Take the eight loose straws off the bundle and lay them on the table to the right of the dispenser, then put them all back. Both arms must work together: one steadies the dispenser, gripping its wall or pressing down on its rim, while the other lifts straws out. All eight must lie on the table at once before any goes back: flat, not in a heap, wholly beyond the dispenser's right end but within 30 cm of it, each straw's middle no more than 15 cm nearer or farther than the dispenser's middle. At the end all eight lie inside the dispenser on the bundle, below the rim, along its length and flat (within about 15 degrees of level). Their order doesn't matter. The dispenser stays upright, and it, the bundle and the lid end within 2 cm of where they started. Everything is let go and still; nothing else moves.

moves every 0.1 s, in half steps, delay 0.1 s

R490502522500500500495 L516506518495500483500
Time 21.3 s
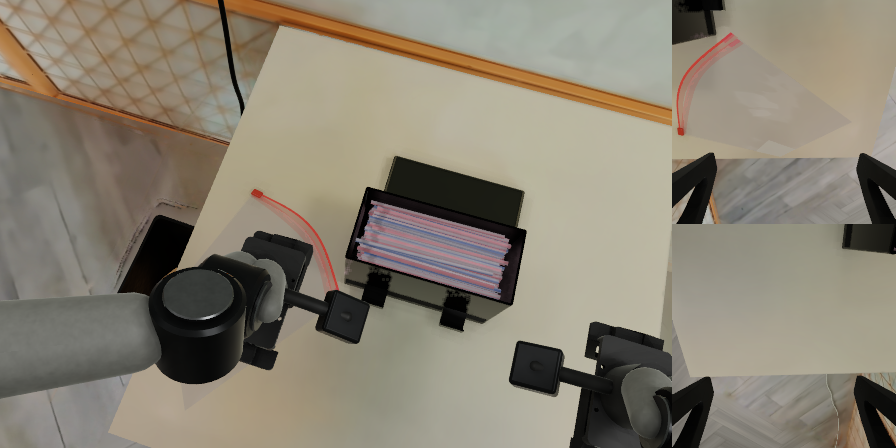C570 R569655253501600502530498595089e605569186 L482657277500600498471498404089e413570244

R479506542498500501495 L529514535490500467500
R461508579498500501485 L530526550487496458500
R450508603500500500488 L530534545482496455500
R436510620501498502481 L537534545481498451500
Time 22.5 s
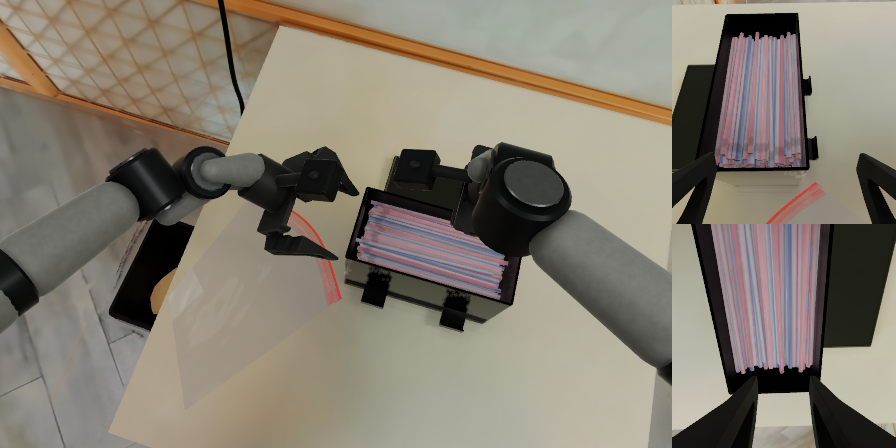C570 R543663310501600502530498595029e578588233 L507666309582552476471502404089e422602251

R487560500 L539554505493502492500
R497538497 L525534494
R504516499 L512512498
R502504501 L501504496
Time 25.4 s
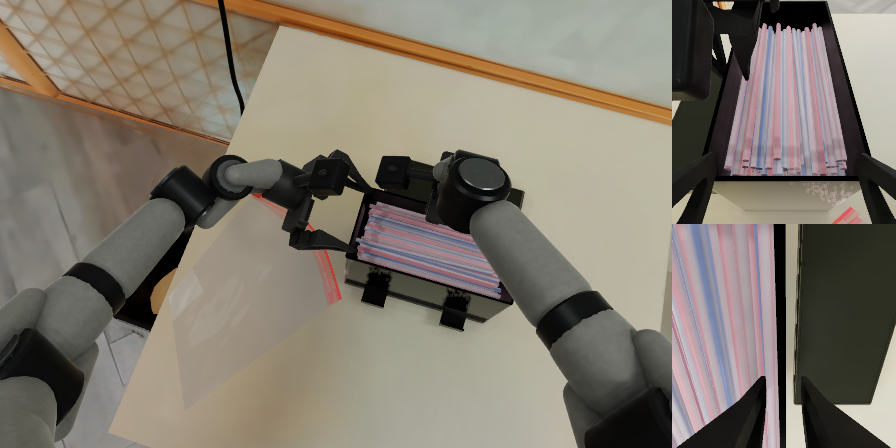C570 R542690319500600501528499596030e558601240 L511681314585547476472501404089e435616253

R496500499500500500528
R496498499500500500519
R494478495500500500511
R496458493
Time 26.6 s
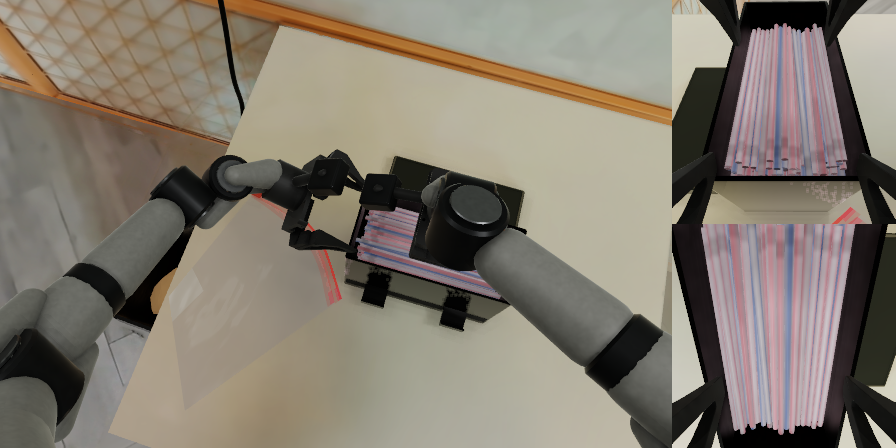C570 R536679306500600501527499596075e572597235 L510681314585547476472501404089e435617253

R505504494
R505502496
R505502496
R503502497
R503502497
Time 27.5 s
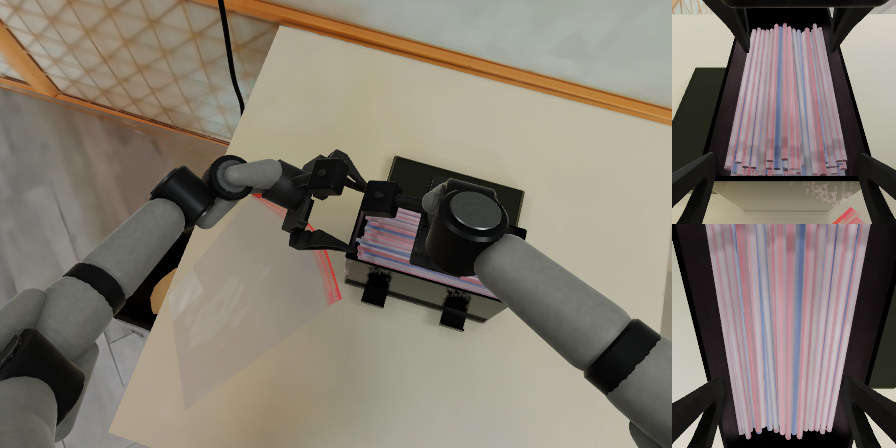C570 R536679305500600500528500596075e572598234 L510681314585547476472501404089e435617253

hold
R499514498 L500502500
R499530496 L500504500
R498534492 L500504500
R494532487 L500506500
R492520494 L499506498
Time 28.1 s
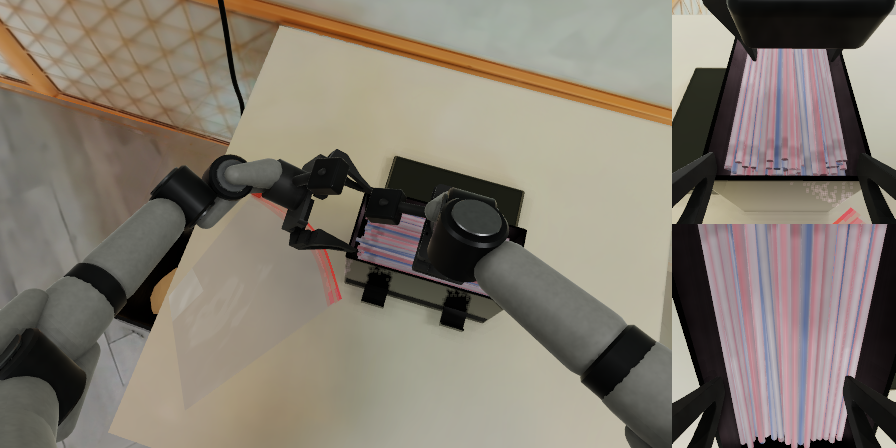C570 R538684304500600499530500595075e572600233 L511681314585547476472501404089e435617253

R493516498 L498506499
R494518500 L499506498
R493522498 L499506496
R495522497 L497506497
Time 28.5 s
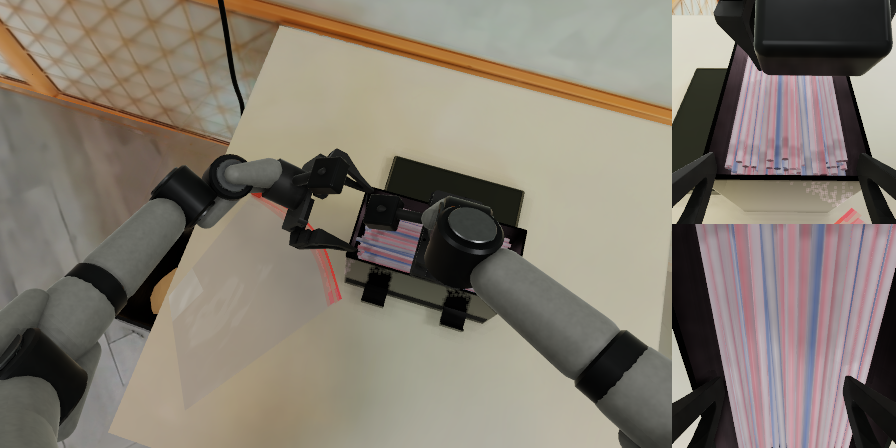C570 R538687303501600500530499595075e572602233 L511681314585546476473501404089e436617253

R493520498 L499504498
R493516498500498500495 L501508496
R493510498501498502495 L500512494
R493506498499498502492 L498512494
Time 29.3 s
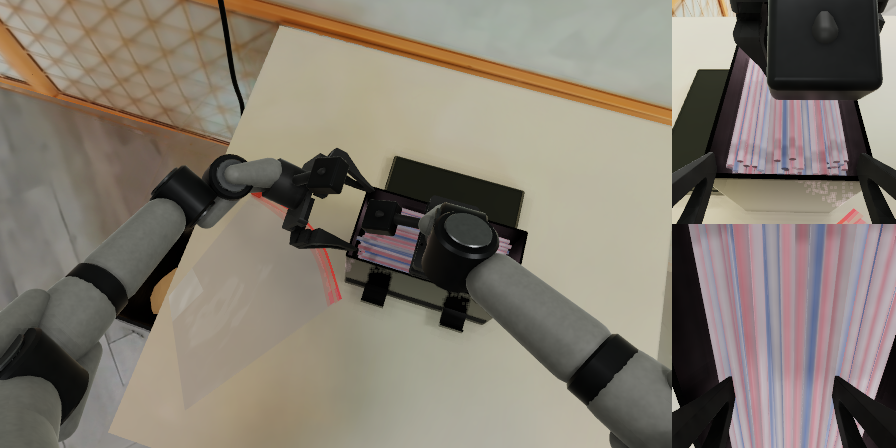C570 R537690303501600501529499596058e571604233 L511680315586546476473502404090e436617253

R498500501500500500492 L498512492
R498500501500500500492 L500512494
R498500501500500500492 L500512492
R500500500500500500493 L498512492
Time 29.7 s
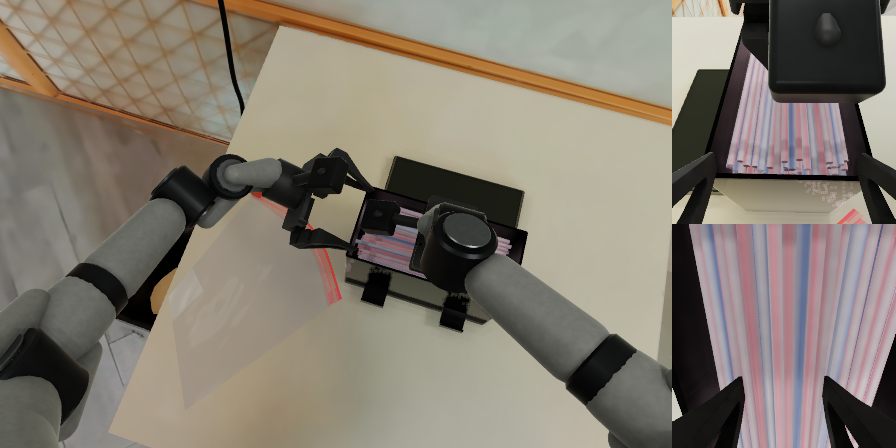C570 R537690303500600501529499596048e571604233 L511680315586546476473502404090e436617253

R502500499500500500494 L498512492
L500512492
L500512492
L500512492
R502490499500500500507 L500512492
R504478499 L500512492
R500452500 L500512492
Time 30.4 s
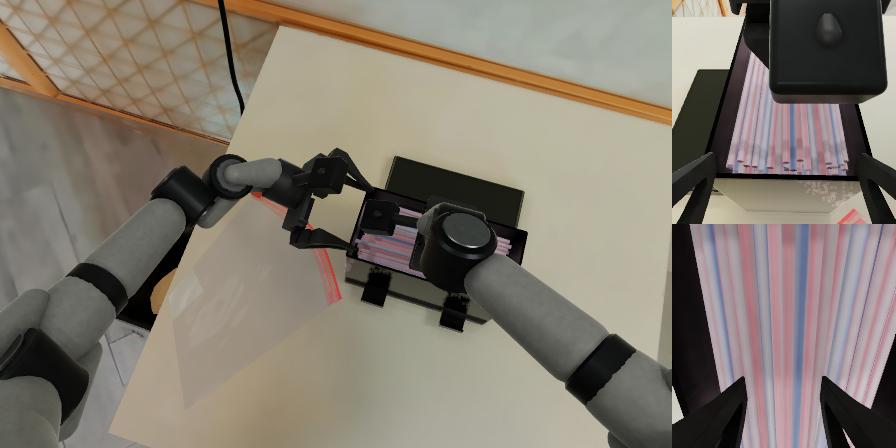C570 R536689303500600501528499596045e572602233 L511680315586546476473502404090e436617253

R502430501 L500512494
R517422495 L500512494
R533428486 L498512492
R580460461 L496514493
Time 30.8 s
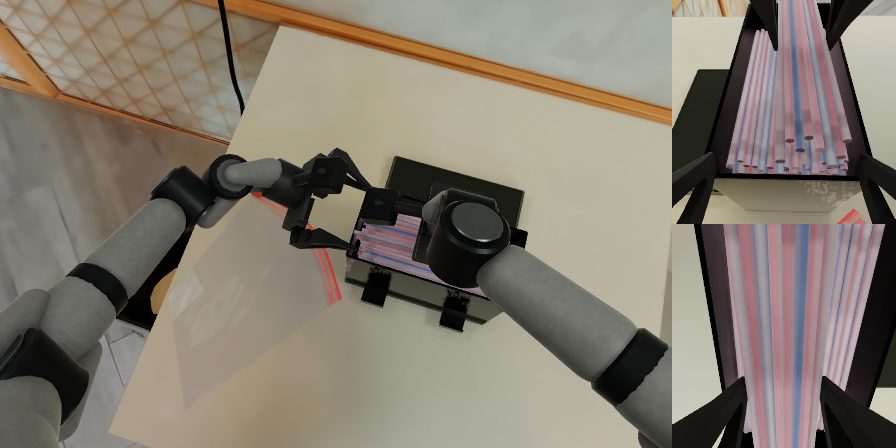C570 R537677303499600502527498596045e576597231 L511680315586546476473502404090e436617253

R611486446 L498512492
R633502435 L498512492
R631502435 L498512492
R625500435 L500512492
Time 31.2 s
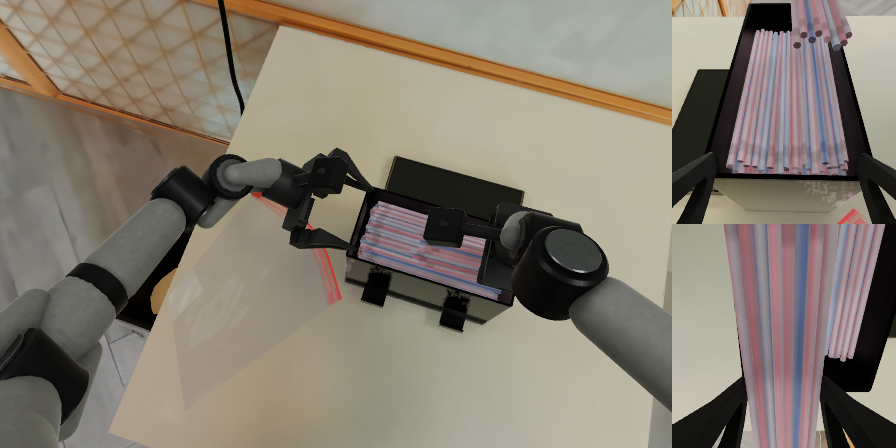C570 R557674293501600501528499596045e590590220 L511680315586546476473502404090e436617253

R623500438 L500512494
R626498439 L500512492
R624498440 L498512492
R607528447 L498512492
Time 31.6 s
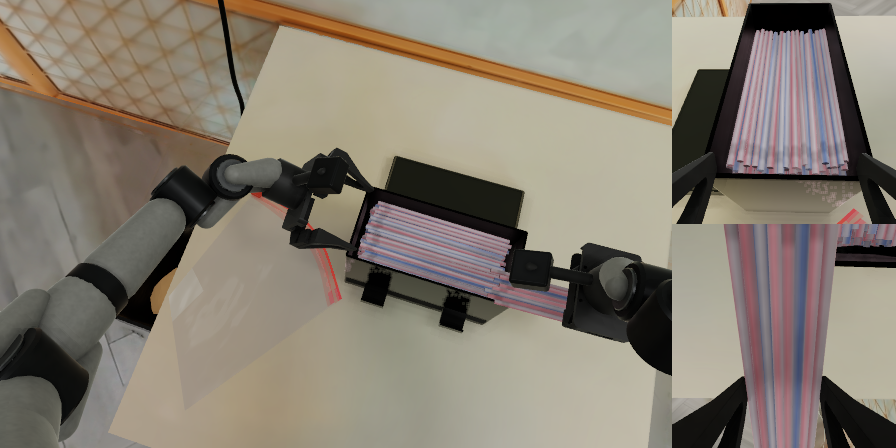C570 R584675279501600500527500596045e601585204 L511680315586546476473502404090e436617253

R591558454 L500512492
R550598470 L500512494
R517616487 L500512492
R494614502 L498512492
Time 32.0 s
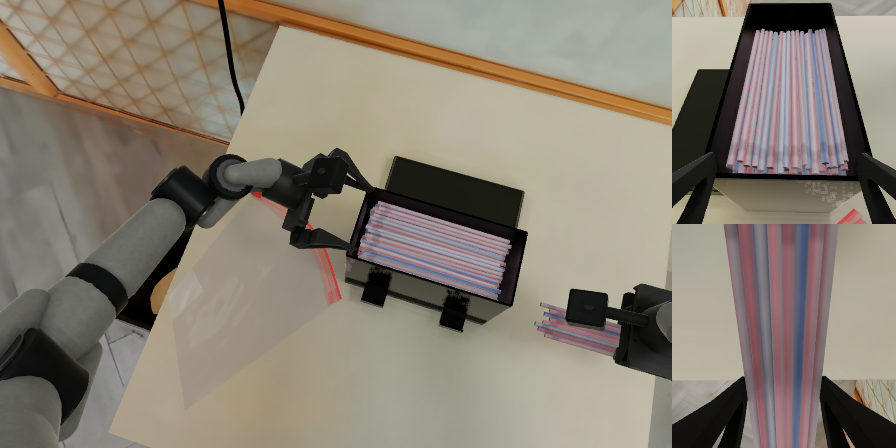C570 R599691272502600499530500596045e602589199 L511680315586546476473502404090e436617253

R481604508 L498514492
R488584510 L500512492
R492568509 L498512492
R493550511 L498512492
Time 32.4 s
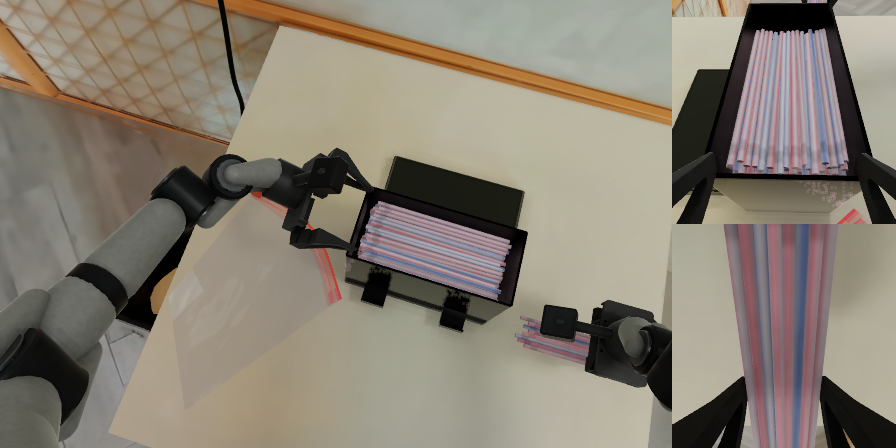C570 R597707271501600499529501596045e599600203 L511680315586546476473502404090e436617253

R495542510 L500512492
R495530510 L500510494
R497524509 L500510494
R497518509 L500508494
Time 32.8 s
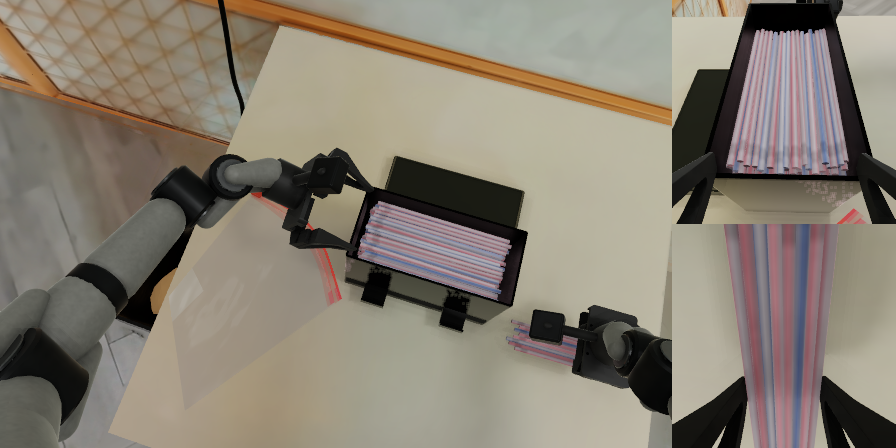C570 R596716272501600499529501596045e596606205 L511680315586546476473502404090e436617253

R499514511 L499508496
R498506509 L501508496
R498500509 L501508496
R501496510 L499508496
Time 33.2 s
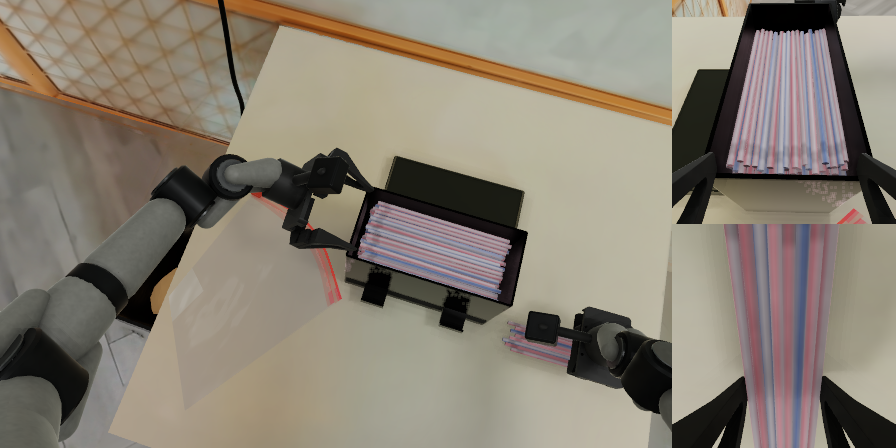C570 R596718272500600499529501596045e595608206 L511680315586546476473502404090e436617253

R501496510 L496508495
R501496510 L496508495
R500498506 L499508496
R501498504 L501508496
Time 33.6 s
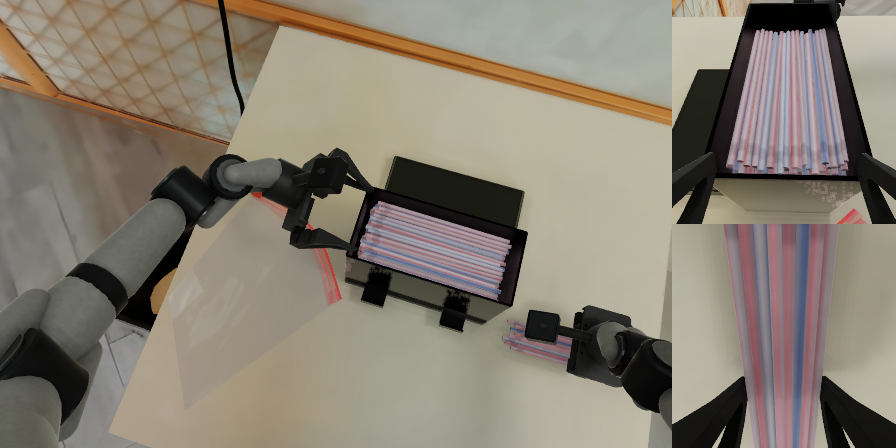C570 R596718272500600500529500596045e595608206 L511680315586546476473502404090e436617253

L501508496
L498508494
L496508495
L499508496
L501508496
L501508496
L499508496
R500506500 L496508495
R500510500 L496508495
R500512500 L499508496
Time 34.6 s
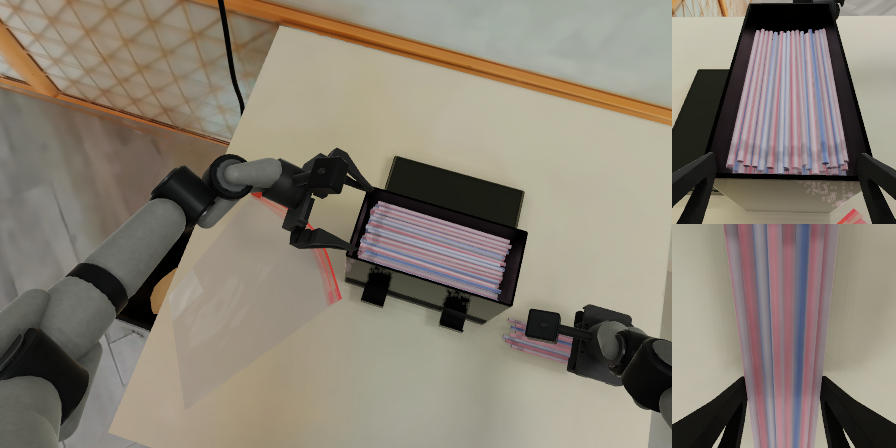C570 R597719273501600501529499596045e594609206 L511680315586546476473502404090e436617253

R495512497 L501508496
R497508497498500501514 L501508496
R498502499500500500510 L498508494
R500484500500500500525 L496508495
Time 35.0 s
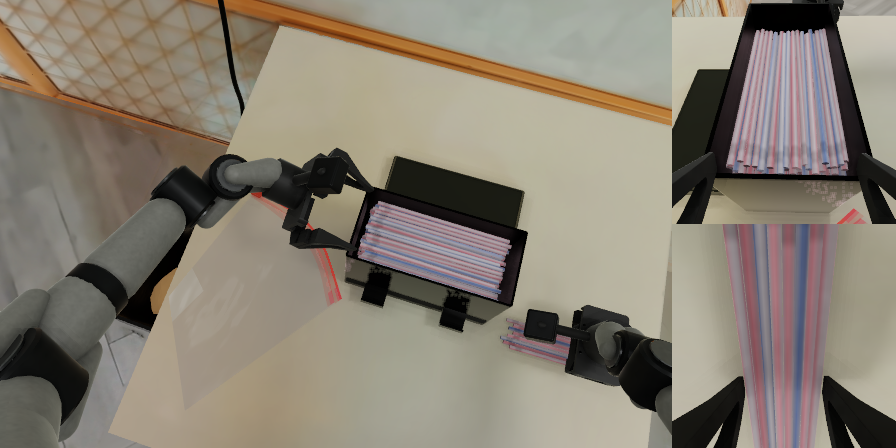C570 R596720273500600500529499596055e594609206 L511680315586546476473502404090e436617253

R499466498500500500519 L499508496
R497454497498500501512 L501508496
R506450494 L501508496
R506468492 L498508494
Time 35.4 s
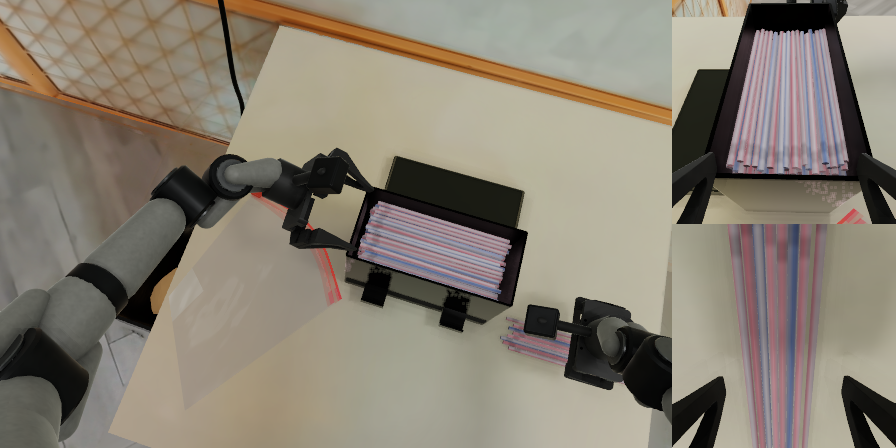C570 R595713274500600502528498596073e596606205 L511680315586546476473502404090e436617253

R502490491 L496508495
R498502488 L499508496
R496502487 L501508496
R497502489 L501508496
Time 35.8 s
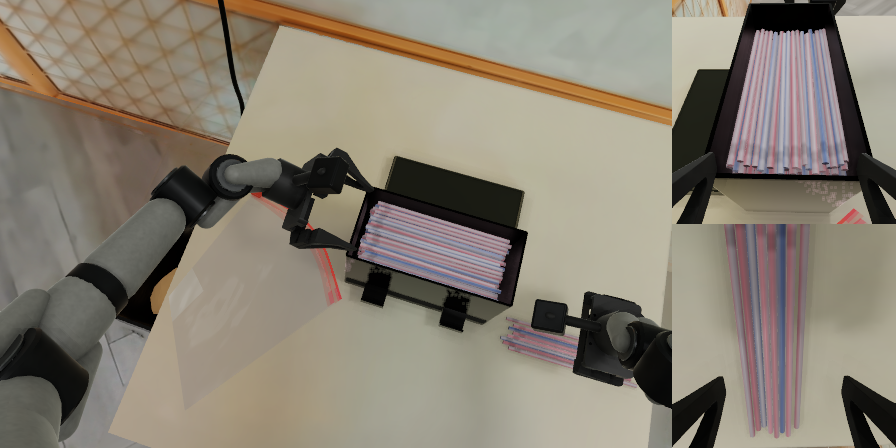C570 R596711275501600503528497596073e597604205 L511680315586546476473502404090e436617253

R496504487 L499508496
R498502492 L496508495
R499500496 L496508495
L501508496
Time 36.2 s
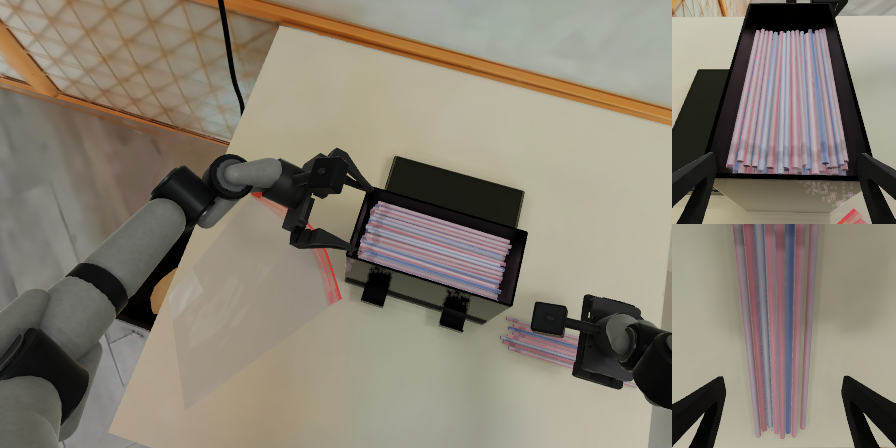C570 R596711274500600501528499596073e597604205 L511680315586546476473502404090e436617253

L501508496
L501508496
L498508494
L496508495
L499508496
L501508496
R499518498 L501508496
R499536496 L499508496
R501546496 L496508495
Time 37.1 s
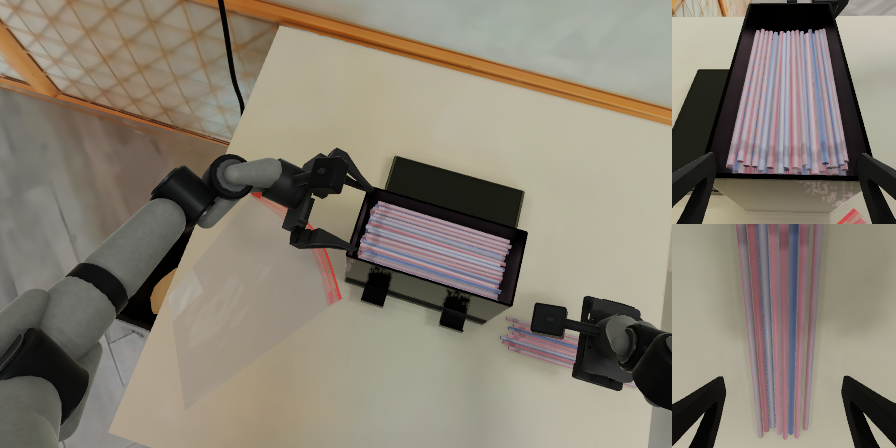C570 R596713273500600500529500596073e597604205 L511680315586546476473502404090e436617253

R495540504 L496508495
R495526512 L499508496
R500520513 L501508496
R503516510 L501508496
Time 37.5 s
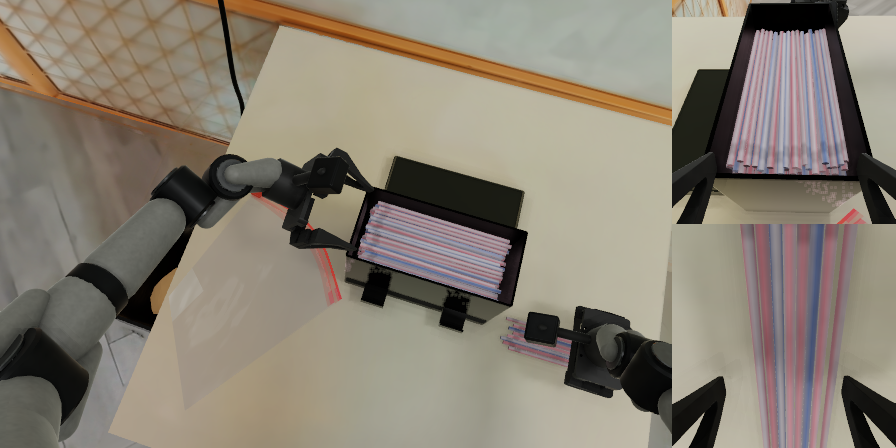C570 R596720271500600498530502595073e594609206 L511680315586546476473502404090e436617253

R501512510 L498508494
R501506510504498499495 L496508495
R501504510504498499495 L499508496
R500502508504498499492 L501508496
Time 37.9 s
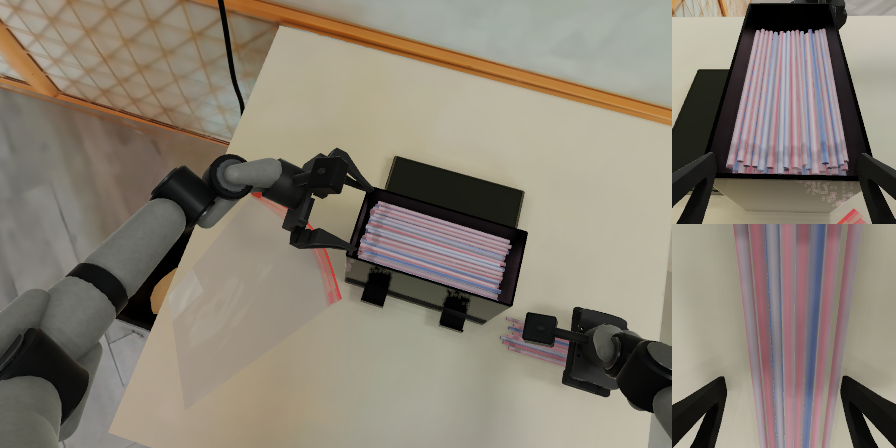C570 R596721271500600498530502595070e593610206 L511680315586546476473502404090e436617253

R502502508504498499492 L501508496
R502502506504498499492 L499508496
R502502506504498499492 L496508495
R501502504502498499492 L496508495
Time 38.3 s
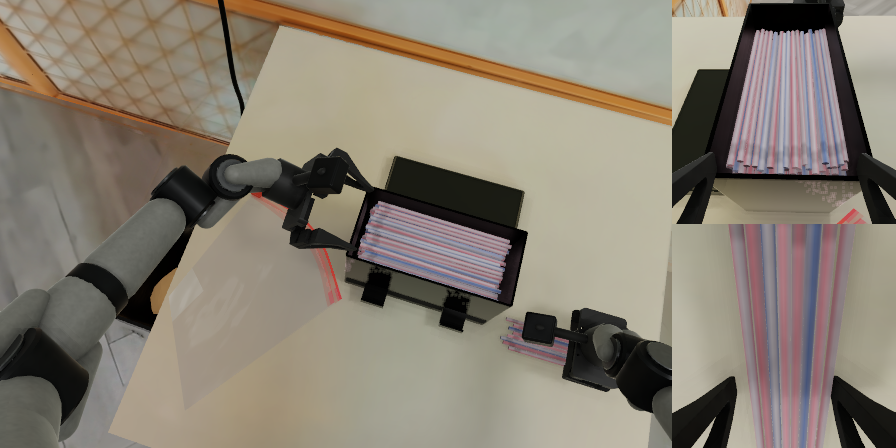C570 R596721272500600500529500596057e593610206 L511680315586546476473502404090e436617253

R501502504502500499492 L501508496
R501502502502500499492 L501508496
R501502502502500499492 L501508496
R501502502500500500493 L498508494
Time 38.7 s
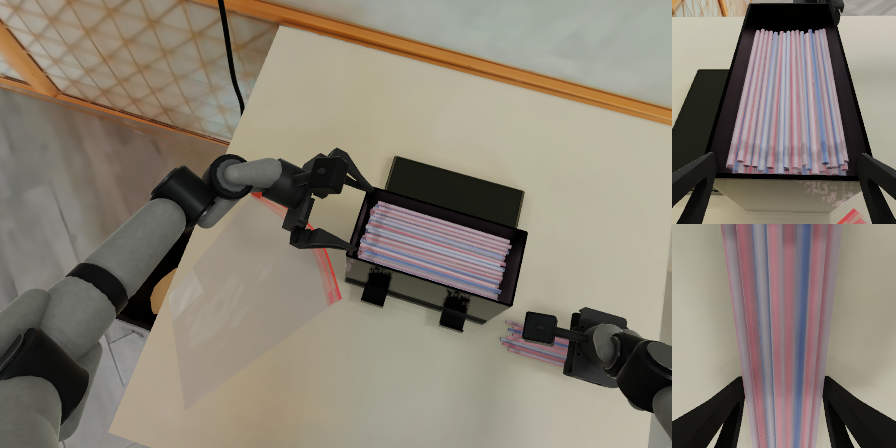C570 R596721272500600500529500596048e593610206 L511680315586546476473502404090e436617253

R501498502502500499494 L496508495
R500498500500500500495 L499508496
R500498500500500500495 L503508495
R500498500500500500506 L501508496
L498508494
R500478500 L496508495
R500458500 L499508496
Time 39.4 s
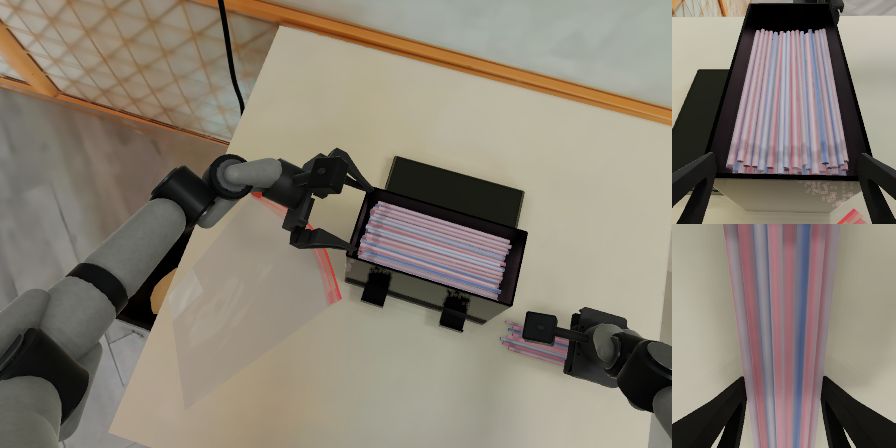C570 R596721272500600500529500596046e594610206 L511680315586546476473502404090e436617253

R498430499 L501508496
R515406500500502500500 L501508496
R516382499501502504500 L499508496
R514368498 L496508495
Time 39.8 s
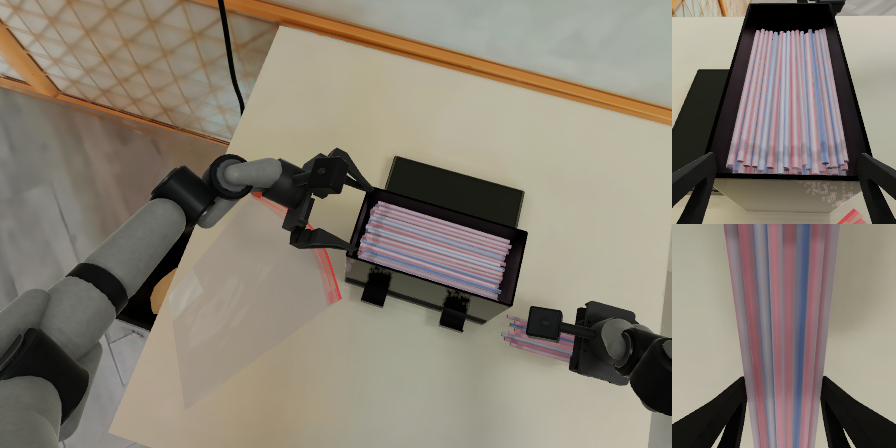C570 R594705273498600503527498596045e599599202 L511680315586546476473502404090e436617253

R515360493499502504500 L496508495
R513358494500502506500 L501508496
R486374508498502507500 L501508496
R454392522497502505500 L501508496
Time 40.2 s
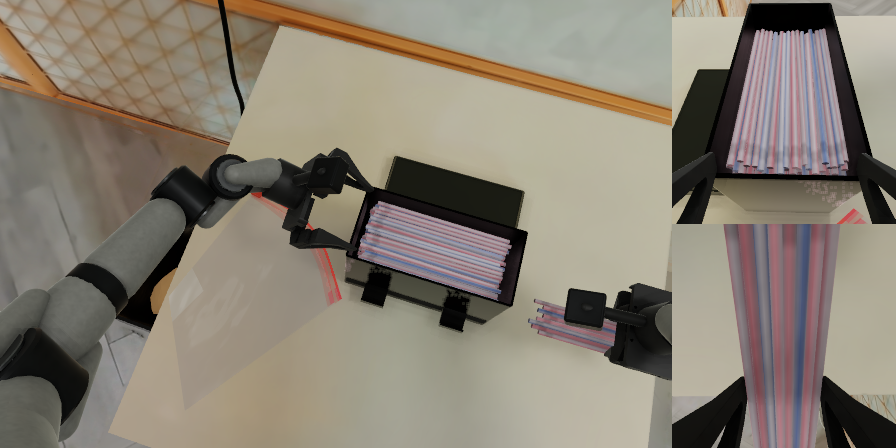C570 R596679274495600504529498596045e603585198 L511680315586546476473502404090e436617253

R408440542498500507500 L498508494
R379478555498498509500 L496508495
R365500559498498509500 L499508496
R365500559498498509500 L501508496
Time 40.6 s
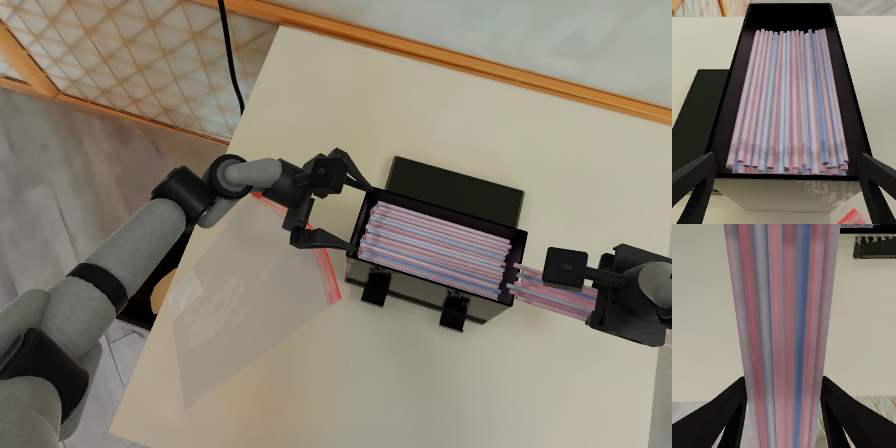C570 R576672285491599505529497596045e600584205 L511680315586546476473502404090e436617253

R376500560498498507500 L501508496
R381500561497498505500 L498508494
R378498560497498505500 L496508495
R378496558500498506500 L499508496
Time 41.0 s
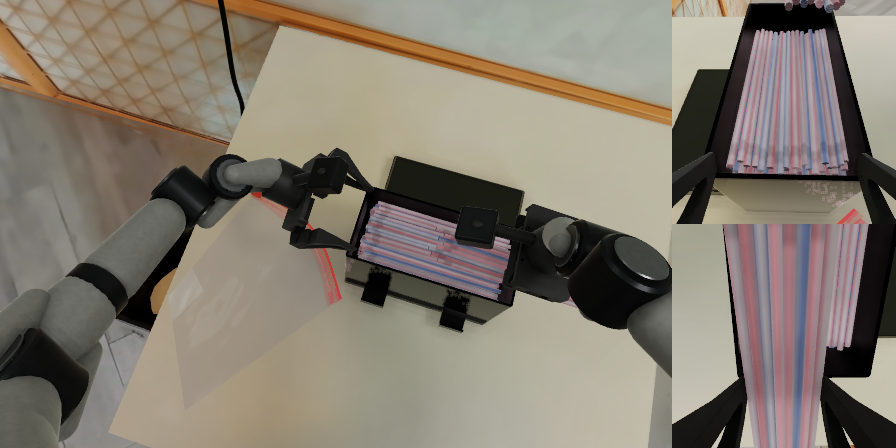C570 R553673297488599505529499596045e591592219 L511680315586546476473502404090e436617253

R400500549 L501508496
R422502540499500504500 L501508496
R457524517 L498508494
R484542503 L496508495
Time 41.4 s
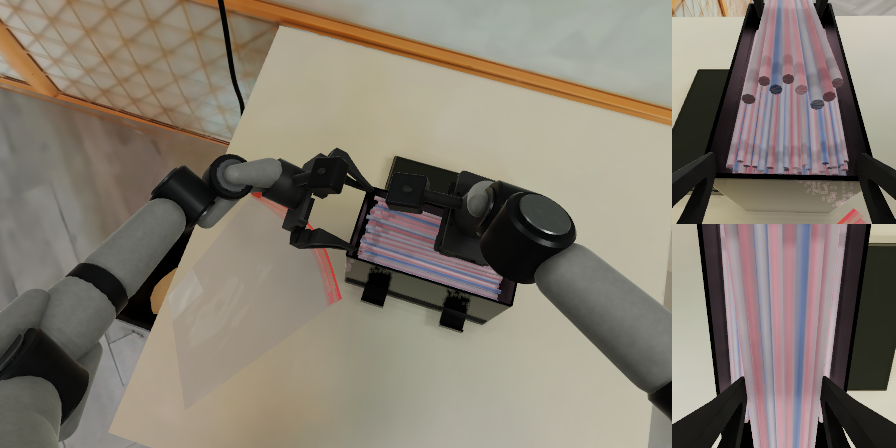C570 R538673306486599507528498596045e581597228 L511680315586546476473502404090e436617253

R502542493 L499508496
R513534494 L501508496
R513524496498498494500 L501508496
R518522497497500490500 L498508494
